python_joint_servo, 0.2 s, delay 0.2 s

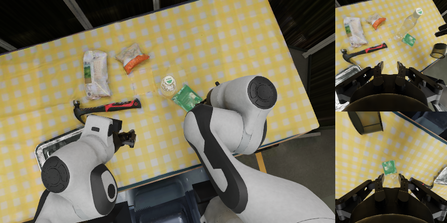R joints -8 -14 4 -156 22 148 90, 425 -262 189, 15 18 -97, -39 91 10, 45. L joints -9 -17 -23 -158 -42 160 -15, 390 26 203, 24 -30 -93, -44 -88 17, 44. Camera 324 -108 973, 13 -3 -99, -24 -97 0
right.servo_j([-0.142, -0.252, 0.070, -2.719, 0.392, 2.580, 1.568])
right.gripper.move(0.045)
left.servo_j([-0.163, -0.292, -0.402, -2.766, -0.735, 2.788, -0.269])
left.gripper.move(0.044)

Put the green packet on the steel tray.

right.servo_j([-0.126, -0.105, 0.066, -2.668, 0.575, 2.682, 1.663])
right.gripper.move(0.030)
left.servo_j([-0.277, -0.065, -0.429, -2.658, -1.087, 3.000, -0.274])
left.gripper.move(0.030)
